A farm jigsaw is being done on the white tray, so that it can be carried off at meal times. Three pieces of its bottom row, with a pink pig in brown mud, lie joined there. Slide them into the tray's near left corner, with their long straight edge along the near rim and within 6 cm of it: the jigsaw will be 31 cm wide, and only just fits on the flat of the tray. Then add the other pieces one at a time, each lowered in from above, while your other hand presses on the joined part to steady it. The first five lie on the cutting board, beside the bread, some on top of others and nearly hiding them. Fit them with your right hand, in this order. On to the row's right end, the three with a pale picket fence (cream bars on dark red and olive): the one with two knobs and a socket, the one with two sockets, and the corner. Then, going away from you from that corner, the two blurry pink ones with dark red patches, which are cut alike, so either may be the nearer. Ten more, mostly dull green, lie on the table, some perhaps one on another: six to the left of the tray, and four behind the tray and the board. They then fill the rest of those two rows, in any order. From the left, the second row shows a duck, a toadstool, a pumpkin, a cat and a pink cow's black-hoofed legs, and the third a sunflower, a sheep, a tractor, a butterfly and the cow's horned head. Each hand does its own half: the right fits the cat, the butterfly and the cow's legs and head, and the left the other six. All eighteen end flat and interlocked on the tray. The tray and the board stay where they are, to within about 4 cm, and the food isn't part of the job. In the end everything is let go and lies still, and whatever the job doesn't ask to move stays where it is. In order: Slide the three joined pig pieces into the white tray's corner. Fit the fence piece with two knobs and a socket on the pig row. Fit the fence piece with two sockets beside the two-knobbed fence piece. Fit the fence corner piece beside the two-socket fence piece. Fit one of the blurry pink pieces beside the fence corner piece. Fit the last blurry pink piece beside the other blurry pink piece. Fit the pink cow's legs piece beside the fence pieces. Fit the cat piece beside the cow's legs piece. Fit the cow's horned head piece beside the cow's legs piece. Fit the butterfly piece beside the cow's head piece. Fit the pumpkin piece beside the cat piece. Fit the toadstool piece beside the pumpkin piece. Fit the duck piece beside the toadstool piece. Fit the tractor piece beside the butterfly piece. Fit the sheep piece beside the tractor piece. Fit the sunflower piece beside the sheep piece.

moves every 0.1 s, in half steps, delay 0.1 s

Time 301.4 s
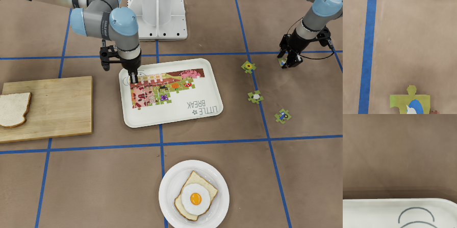C565 R476705380500600500481500598000 L634707409501600500516500401054

L496504498
L496502498
L496502498
L496502498499500502495
L496502498499500502495
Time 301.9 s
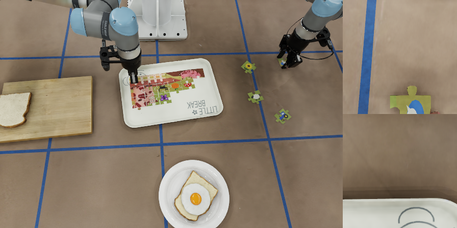C565 R476705380500600500481500598000 L634707409501600500516500401054

L498500499499500502495
hold
L500500500500500500493
L502494501500500500494
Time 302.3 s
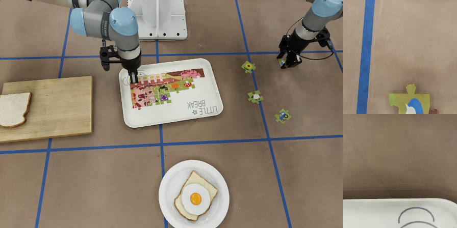C565 R476705380500600500481500598000 L633707409500600500516500401050

L502494501500500500494
L504494502500500500494
L503496503501500498493
L504496502501498498493
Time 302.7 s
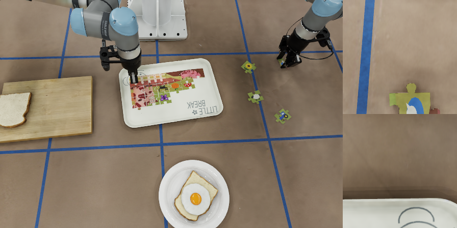C565 R476705380500600500481500598000 L633707409500600500516500401045

L504498502501498498493
L504498502
hold
hold
